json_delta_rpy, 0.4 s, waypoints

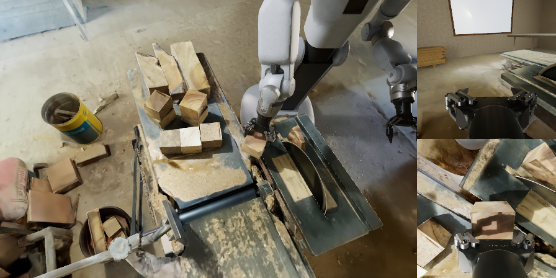R 519 -355 89, 19 -4 -98, 58 81 8, 84. L 539 227 113, 95 -12 -27, -13 -99 -3, 102. Camera 923 -545 918, -45 0 -89, 0 100 0

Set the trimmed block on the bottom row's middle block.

{"right": {"position": {"x": -3.0, "y": -147.0, "z": 64.3}, "rotation": {"roll": -1.6, "pitch": -3.9, "yaw": 22.1}, "grip": 0.65}}
